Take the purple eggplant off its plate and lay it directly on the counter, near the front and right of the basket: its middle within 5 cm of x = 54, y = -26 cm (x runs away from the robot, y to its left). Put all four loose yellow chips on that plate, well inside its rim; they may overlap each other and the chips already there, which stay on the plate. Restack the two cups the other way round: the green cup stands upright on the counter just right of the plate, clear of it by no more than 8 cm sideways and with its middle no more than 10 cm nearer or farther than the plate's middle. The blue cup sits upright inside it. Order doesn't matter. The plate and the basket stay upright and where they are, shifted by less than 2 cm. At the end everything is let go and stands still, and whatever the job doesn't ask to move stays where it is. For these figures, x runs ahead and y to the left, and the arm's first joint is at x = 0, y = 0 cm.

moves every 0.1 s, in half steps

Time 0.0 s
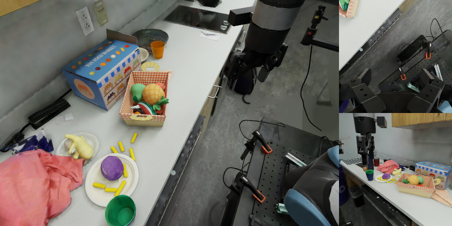C551 R550584339501600499595500533085

R490506497
R479510492500498500500
R448524482500494500500
R427536474500490500500
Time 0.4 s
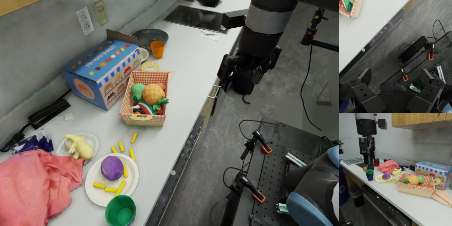C551 R545586337500600499594500534085

R397552466500486500500
R387560461500484500500
R376566456498484498500
R376564456498484498500
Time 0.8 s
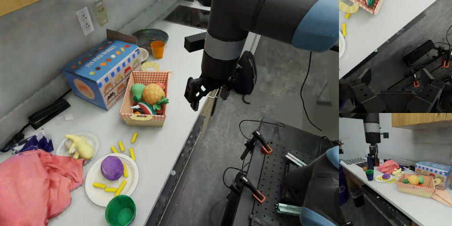C551 R524596330500600499590500543085

R376562456500484498500
R376562456500484500500
R376562456500484500500
R374562456500484500500
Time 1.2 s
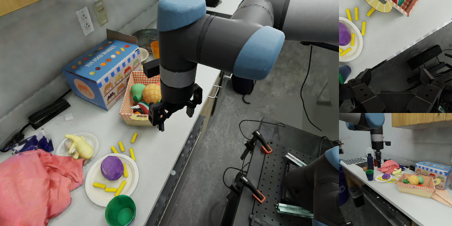C551 R504605324500600499586500551085

R374562456500484500500
R374562456500486500500
R376562458500484498500
R376562456500484498500
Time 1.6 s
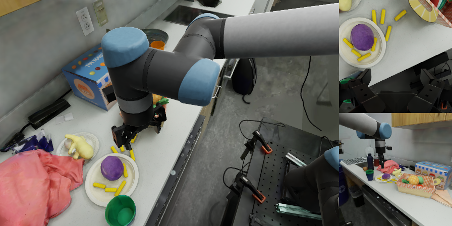C551 R478617315500600500580500560085

R376562456500484498500
R376564456500484500500
R389558461500486500500
R403552465500488500500
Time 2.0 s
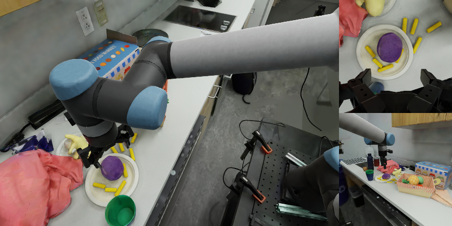C551 R457627308500600500574501567085

R435536475500492498500
R456528483500494498500
R483516492
R493510495
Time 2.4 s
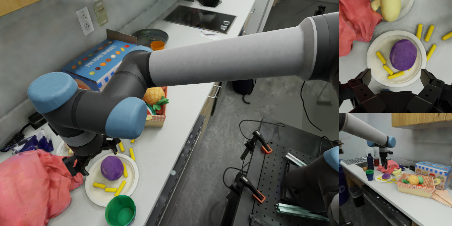C551 R449630306500600500572500569085

R502506496
R502506498
R502506498
R502506498
R502504498
R502504498
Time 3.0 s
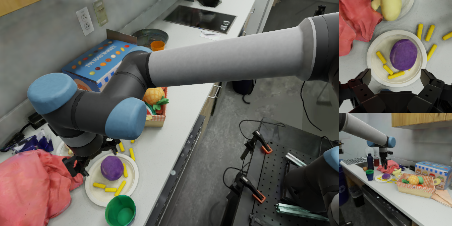C551 R449631306500600500572500570085

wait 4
R502508504500504500500
R503516510500508500500
R507536521500520500500
R508552531500530500500
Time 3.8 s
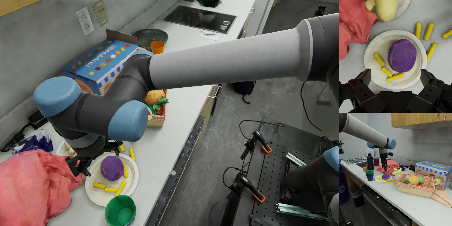C551 R450635307500600500577500564085

R510568531500528500500
R507574525500522500500
R504572514500510500500
R501566510
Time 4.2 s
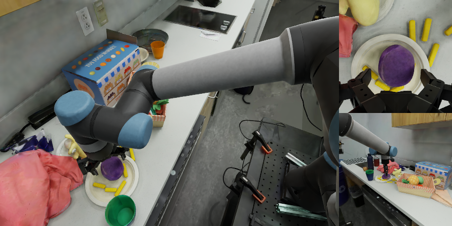C551 R451646310500600500584500555085

R501548506
R500538504
R500518504
R500510504
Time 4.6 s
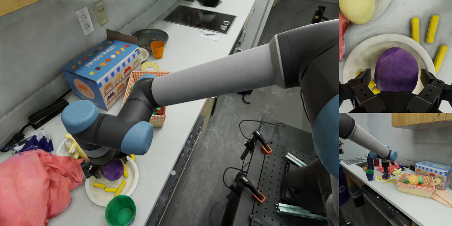C551 R451653311500600500584500555085

R500500504
R500500504
R500500504
R500500504
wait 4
R500498500500500500460
R500498500500500500460
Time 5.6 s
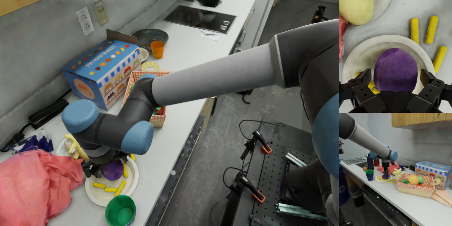C551 R451654311500600500584500555077

R500498500500500500460
R500498500500500500460
R500498500500500500460
R500498500500500500460
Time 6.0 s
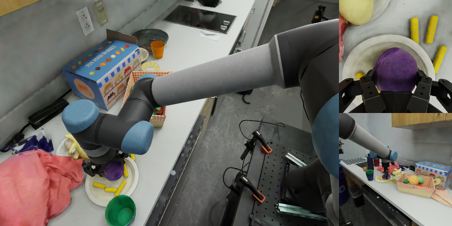C551 R451654311500600500584500555060

R500484502500500500460
R502472504
R505436507
R505408509
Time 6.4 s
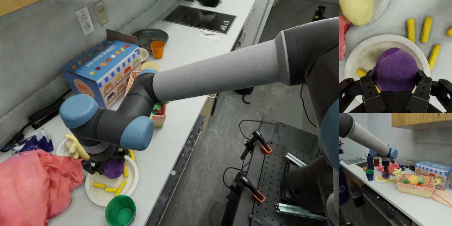C551 R452648312501600499584499555060

R508372515
R512358521
R529358541
R541370558
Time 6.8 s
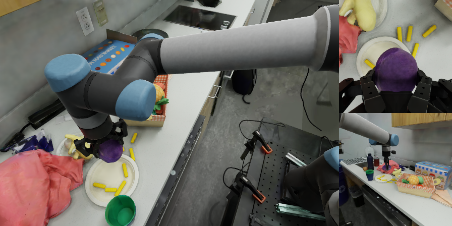C551 R456625317501600499584499555060

R562404583
R574430600
R588466613
R590482614
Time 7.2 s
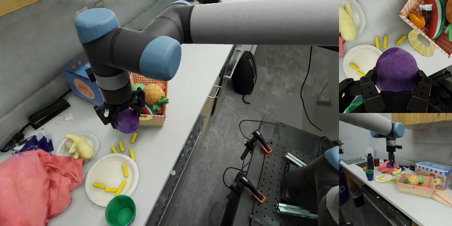C551 R469614335501600499584500555060

R592494616
R590494616
R590494616
R590494616
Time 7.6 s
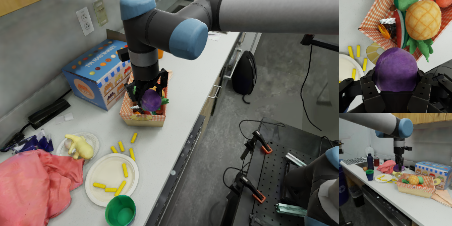C551 R484614353501600499584500554060

R592494616
R592496616
R592496614
R590496616
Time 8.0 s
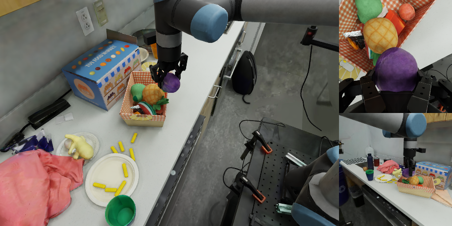C551 R502614377501600499584500554060

R590496616
R590496616
R592502614
R590508614
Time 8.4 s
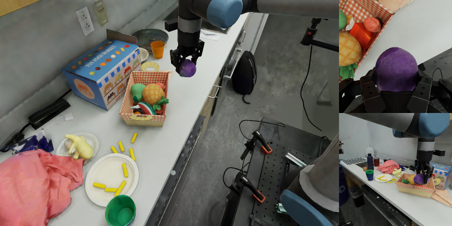C551 R519614398500600499584500554060

R581540605
R574566596
R555606572
R543624557
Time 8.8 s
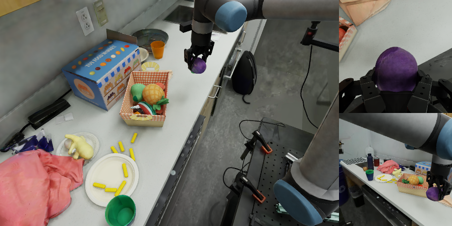C551 R531624413500600500584500554060

R528632537
R524624531
R514596518
R509576511
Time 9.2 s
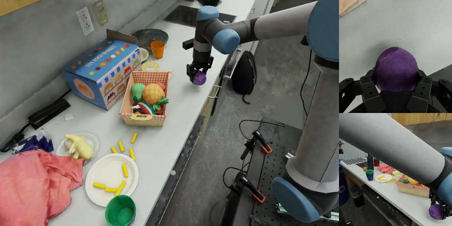C551 R535647419500600500584500555060

R504550504
R502544500
R500524500
R502514498
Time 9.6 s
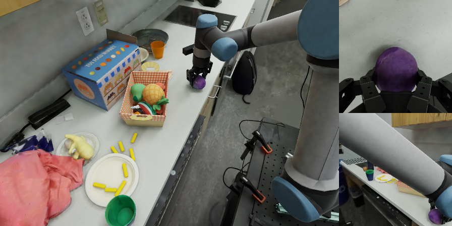C551 R535653420500600500584500555060

R500504500
hold
hold
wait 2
R500500500500500500525
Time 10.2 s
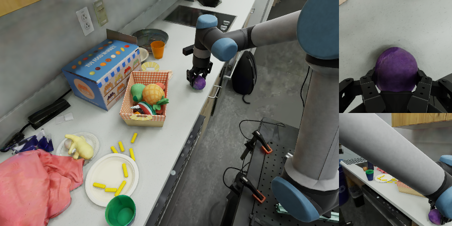C551 R535653419500600499584500555060

R500500500502500500525
R500500500502500500525
R500498500500500500520
R498484498500500500507
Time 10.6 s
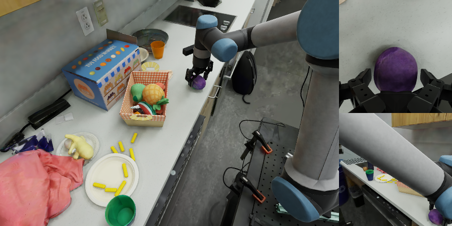C551 R536653419500600500584500554084

R498470496
R498434496
R495402495
R486370485502502502500
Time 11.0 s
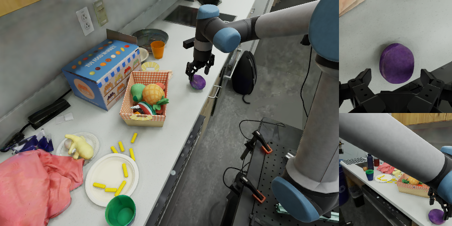C551 R535642418501600499584500554084

R479360474504504502500
R458378449506510499500
R443402428510514499500
R422444404512522499500
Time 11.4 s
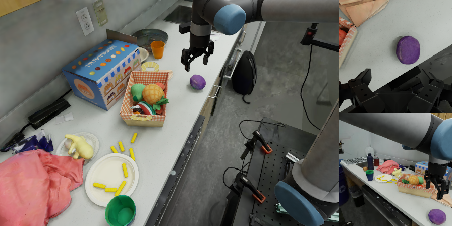C551 R528623409501600503588498548084

R415466393516524498500
R410488386516526498500
R412492383516526498500
R412494385514526500500
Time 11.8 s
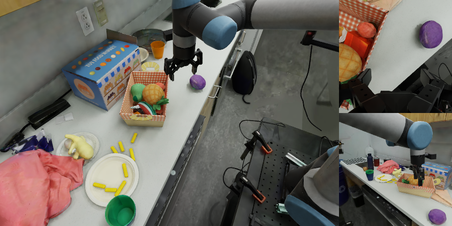C551 R514620391504599511593493535084

R410496384514526500500
R412496385516526502500
R412498383516526502500
R410498386516526502500
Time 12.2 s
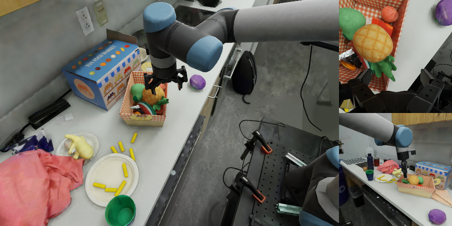C551 R496620368506598520598491516084

R408498386514524502500
R410498386515524504500
R410498386517524504500
R410500386517526504500
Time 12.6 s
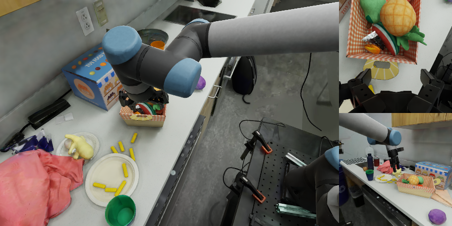C551 R480620348508596528600492500084

R408500386517526504500
R410500388515524506500
R410500388515524506500
R422504404515522504500
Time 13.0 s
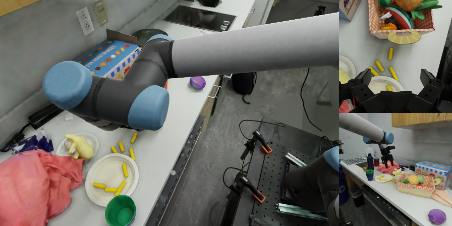C551 R464620328510593536599496483084

R434510419513520505500
R461528462510514503500
R479542490506510503500
R509564541504504502500
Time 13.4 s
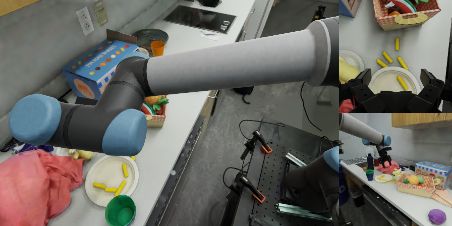C551 R457623321511591540597499475084

R526578567
R534590581
R528588571
R518570548
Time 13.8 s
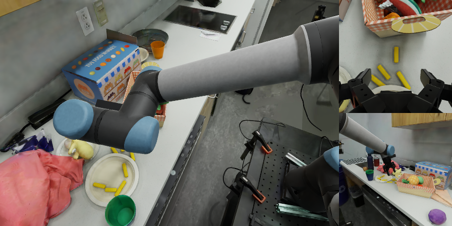C551 R462640334511591541597500474084

R512552531
R503524512
R503514506
R502504502
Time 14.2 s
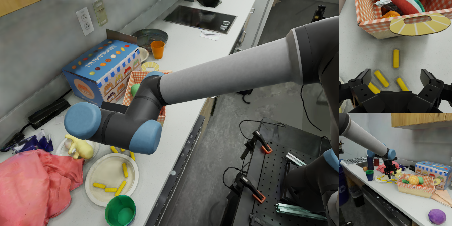C551 R463644336511591541597500474084

R502504502
hold
hold
hold
R503506506496500500460
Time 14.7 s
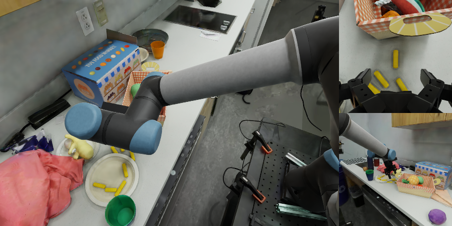C551 R463645336511591541597500474084

R503512512490500503460
R504524520486500504460
R505530522486500504460
R504532520492500503475
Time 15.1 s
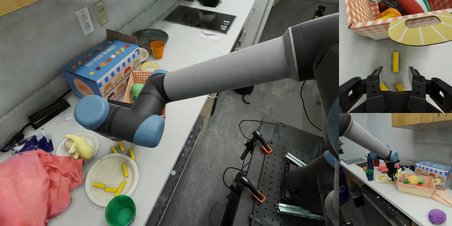C551 R464649340509594534597500474039

R504534516496500502484
R503530512500500500495
R503528510
R502516504
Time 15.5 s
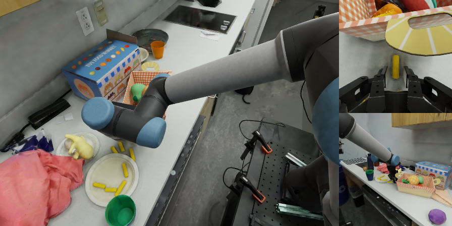C551 R464654342509594533597500474028

R500508502
hold
hold
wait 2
R500498500500500500472
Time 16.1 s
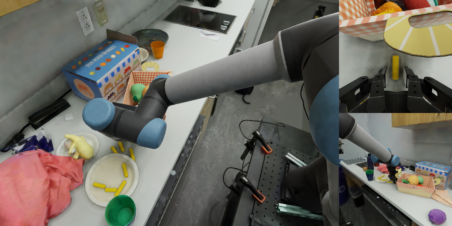C551 R465655342509594533597499474028

R500498500500500500472
R500498500500500500472
R498496500500500502488
R498486496500500502489
